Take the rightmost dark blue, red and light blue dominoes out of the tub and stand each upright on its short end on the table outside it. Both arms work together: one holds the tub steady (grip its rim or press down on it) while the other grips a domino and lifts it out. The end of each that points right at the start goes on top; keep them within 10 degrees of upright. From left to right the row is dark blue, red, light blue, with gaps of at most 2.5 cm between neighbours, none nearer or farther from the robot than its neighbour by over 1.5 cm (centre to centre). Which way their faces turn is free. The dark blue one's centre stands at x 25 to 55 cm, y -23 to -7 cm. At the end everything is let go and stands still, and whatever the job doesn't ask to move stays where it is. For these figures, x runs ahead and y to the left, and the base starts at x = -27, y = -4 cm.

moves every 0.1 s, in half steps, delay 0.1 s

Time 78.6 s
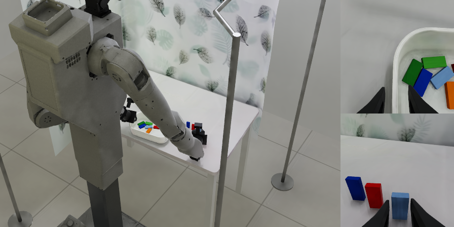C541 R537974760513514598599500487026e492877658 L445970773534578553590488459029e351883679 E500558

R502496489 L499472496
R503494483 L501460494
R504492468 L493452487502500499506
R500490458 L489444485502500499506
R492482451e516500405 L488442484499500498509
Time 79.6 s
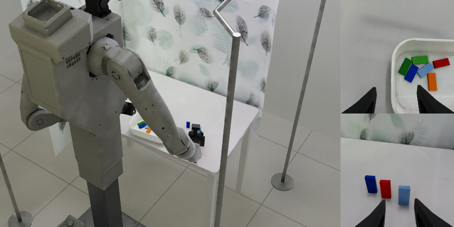C541 R533966748513514598599500487036e498877630 L443951769535577553590488458049e344880672 E500558

R497478492500498500505e494496475 L499486496
R494482495e489500478 L502486499
R486488495 L502490499
R478496494498498501507 L500492497
R486488495500500500507 L500494500
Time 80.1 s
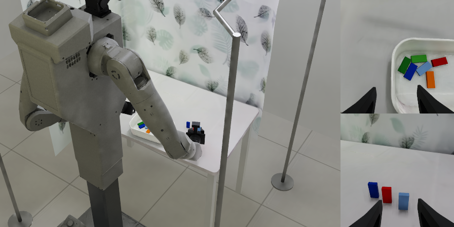C541 R533962747513514598599500487043e499876624 L442950768535577553590488458049e343879671 E500558

R492484499502500499505 L500494500
R499490496 L502494499
R499496496 L502494499
R499498496 L502496499
L502494499
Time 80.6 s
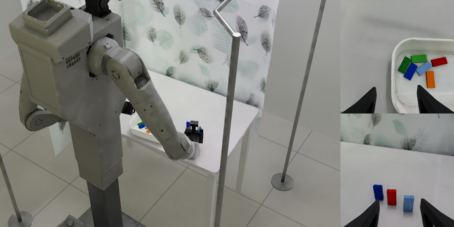C541 R531960747513513598599500487049e499875622 L442949768535577553590488458049e343879670 E500558

L502494499
L502494499
L502496499
L500494500
L501496502
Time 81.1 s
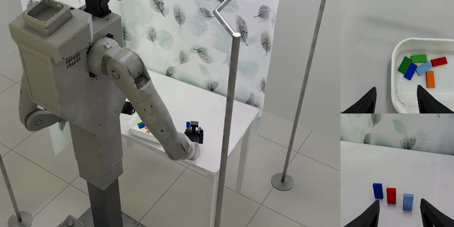C541 R531960747513513598599500487049e499875622 L442949768535577553590488459049e343879670 E500558

L500496500
L503496500
L503496500
L503496500
L501494502
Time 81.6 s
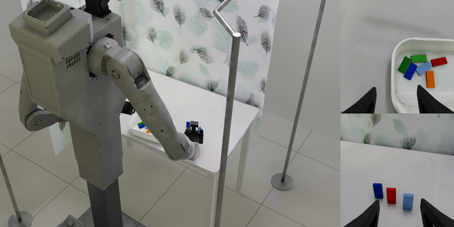C541 R531960747513513598599500487049e499875622 L442949768535577553590488459049e343879670 E500558

L501494502
L500496500
L500496500
L502496499
L502496499
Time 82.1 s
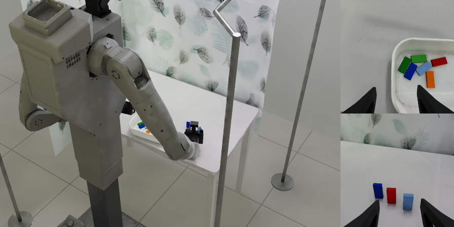C541 R531960747513513598599500487049e499875622 L442949768535577553590488459049e343879670 E500558

L500496500
L500496500
hold
hold
hold
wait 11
done
